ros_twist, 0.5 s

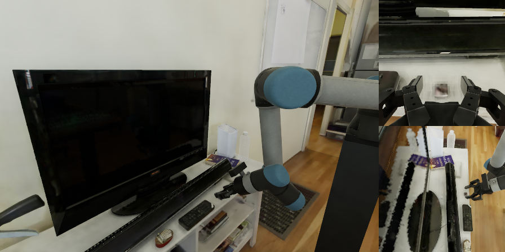R 406 397 343, 77 4 -64, 5 -100 1, 60. Camera -6 985 868, 70 -66 -29, -69 -73 0

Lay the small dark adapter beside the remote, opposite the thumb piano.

twist: {linear: {x: -0.102, y: 0.000, z: 0.157}, angular: {x: -0.01, y: 0.25, z: 0.00}}
gripper: {position: 0.060}
